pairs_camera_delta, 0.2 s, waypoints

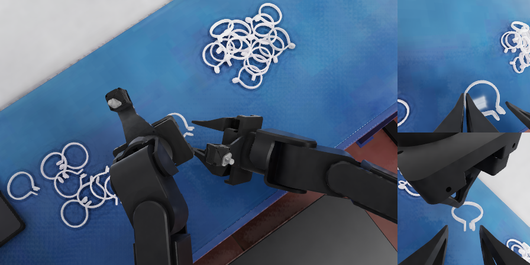R -2 7 827, -83 -23 50, 17 -97 -15, 40. L -57 5 836, 10 -29 95, 86 -46 -23, 3. Base. Camera 885, 0 -26 -97

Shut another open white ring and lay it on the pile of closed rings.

R: position x=-2 y=-2 z=+2 rotation rx=+0.1 ry=+0.0 rz=+0.0 grip=+1 | L: position x=+0 y=+0 z=+0 rotation rx=-0.1 ry=+0.0 rz=+0.0 grip=-3 | base forward=+0 left=+0 turn_left=+0.0
